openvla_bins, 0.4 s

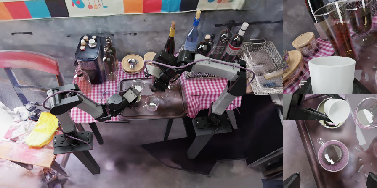R 68 -46 1019, -45 38 81, 27 -80 53, 62. L -31 -15 1121, 61 -57 55, 70 71 -5, 34. Camera 1081, 0 -55 -84

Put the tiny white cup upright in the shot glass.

119 129 127 127 126 125 175 136 129 121 142 133 136 0
